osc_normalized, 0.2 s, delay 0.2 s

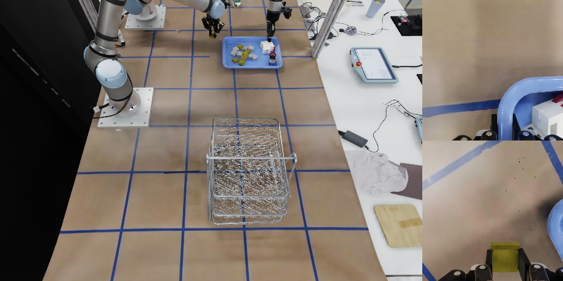R 436 118 58, -1 -3 -100, 87 -50 0, 30. L 775 122 20, -1 -26 -96, -2 -96 26, 16. Camera 430 -1127 988, 0 49 -87, 100 0 -1

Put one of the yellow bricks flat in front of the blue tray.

[-0.016, 0.001, -0.001, 0.003, 0.001, 0.028, 0.61, 0.000, 0.000, 0.000, 0.000, 0.000, 0.000, 0.99]
